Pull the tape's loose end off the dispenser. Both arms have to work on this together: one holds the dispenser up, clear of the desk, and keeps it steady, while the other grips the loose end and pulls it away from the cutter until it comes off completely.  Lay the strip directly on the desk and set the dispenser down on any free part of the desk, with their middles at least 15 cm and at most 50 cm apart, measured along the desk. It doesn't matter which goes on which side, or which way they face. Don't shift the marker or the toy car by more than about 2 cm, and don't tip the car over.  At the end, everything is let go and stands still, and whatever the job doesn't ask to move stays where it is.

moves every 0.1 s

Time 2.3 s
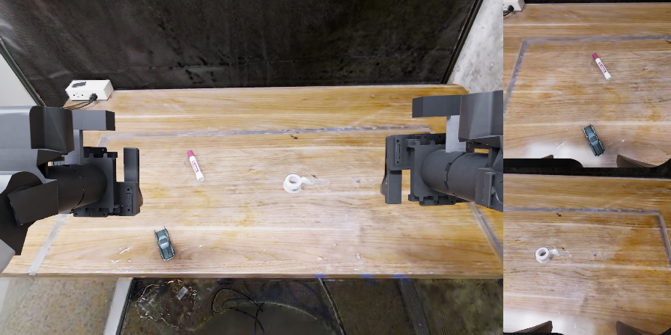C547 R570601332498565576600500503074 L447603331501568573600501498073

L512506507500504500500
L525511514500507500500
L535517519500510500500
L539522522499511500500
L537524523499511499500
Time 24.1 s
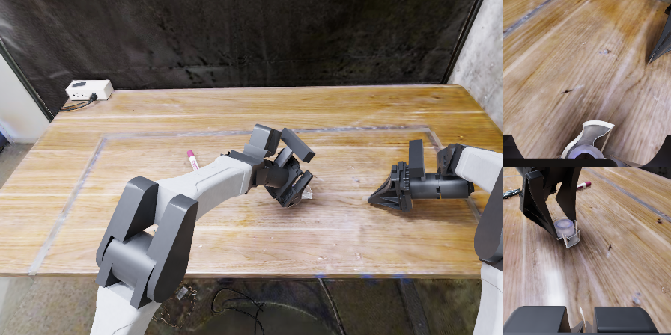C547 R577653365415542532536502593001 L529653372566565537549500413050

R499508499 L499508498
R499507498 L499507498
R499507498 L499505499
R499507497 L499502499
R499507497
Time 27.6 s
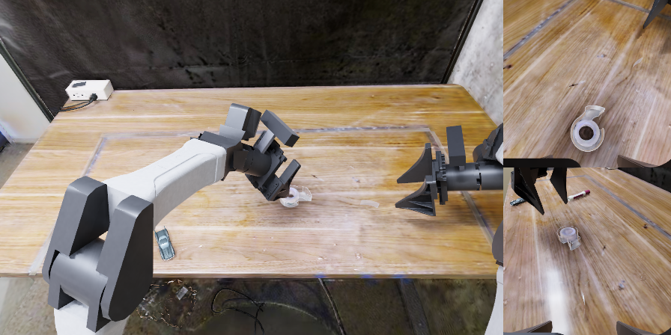C547 R589640360416543532537502593074 L519637367566566537550499413074

hold
hold
hold
hold
hold
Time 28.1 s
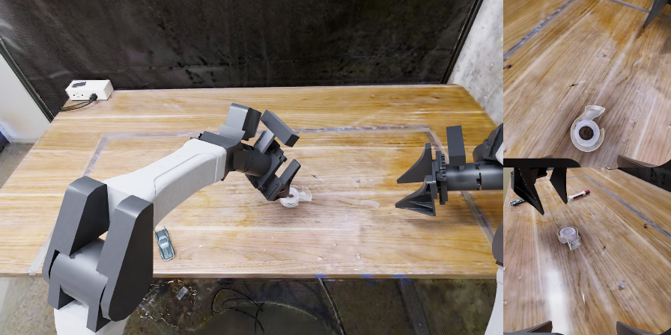C547 R589640360416543532537502593074 L519637367566566537550499413074

hold
hold
hold
hold
hold
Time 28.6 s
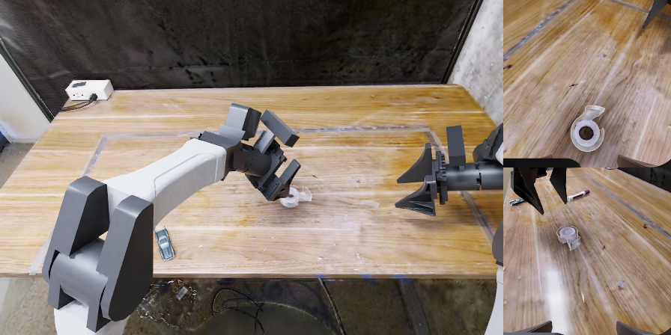C547 R589640360416543533537502593074 L519637367566566537550499413074

done
